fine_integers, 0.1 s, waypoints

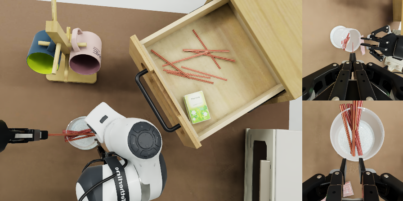R 535 -67 106, -2 34 -94, 100 6 0, 23. L 529 67 202, 3 -61 -79, 5 -79 61, 2. Camera 553 -140 1010, 10 -8 -99, 5 -99 9
53454,-6726,10638,-19685,-20893,-3489,2303,52897,6729,20203,24820,753,162,245

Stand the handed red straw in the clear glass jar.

53470,-6655,9885,-19699,-20835,-3496,2347,53032,4664,16533,24719,768,284,44
